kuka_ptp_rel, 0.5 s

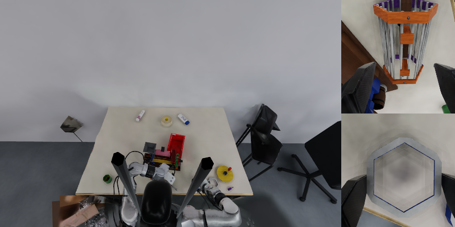R joints -67 -105 95 -25 85 14 2, 221 -234 33, 45 22 -87, 46 -89 1, 72. L joints -117 30 -97 -16 -33 66 -60, 235 30 88, 6 18 -98, -88 47 3, 66. Camera -49 -47 1061, 65 3 -76, 6 -100 1

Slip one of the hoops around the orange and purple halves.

R: PTP_REL {A1 0.19, A2 0.10, A3 -0.22, A4 -0.03, A5 0.04, A6 -0.01, A7 -0.16}
R: GRIP(31.4)
L: GRIP(66.5)
